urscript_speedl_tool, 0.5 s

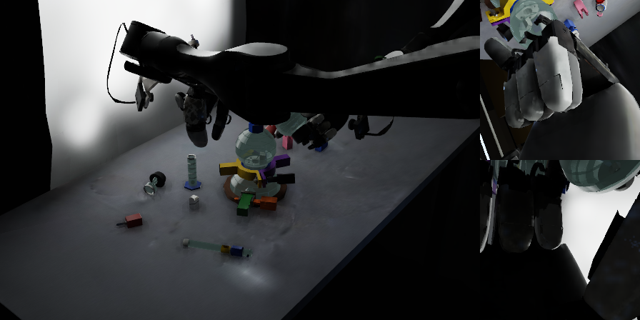R 104 551 1070, -82 -35 -44, 53 -77 -36, 62, tips 42 117 70, 45 30 77, 27 74 5, 40 74 -9, 51 73 -27. L -57 558 1025, 53 72 -46, 48 19 85, 33, tips 35 -102 70, 35 -44 71, 12 -75 5, 24 -76 -10, 38 -77 -26. Camera 737, 0 51 86, 100 0 0

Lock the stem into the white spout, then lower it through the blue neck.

speedl(in_tool([0.000, 0.000, 0.000, 0.00, 0.00, 0.00]), a=5) # right
rq_move(208) # right
set_thumb([0.000, 0.000, 0.000]) # right
set_index([0.000, 0.000, 0.000]) # right
set_middle([0.000, 0.000, 0.000]) # right
set_ring([0.000, 0.000, 0.000]) # right
set_little([0.000, 0.000, 0.000]) # right
speedl(in_tool([0.101, -0.069, 0.063, -0.02, 0.36, 0.09]), a=5) # left
rq_move(149) # left
set_thumb([0.000, 0.000, 0.000]) # left
set_index([0.000, 0.000, 0.000]) # left
set_middle([0.000, 0.000, 0.000]) # left
set_ring([0.000, 0.000, 0.000]) # left
set_little([0.000, 0.000, 0.000]) # left
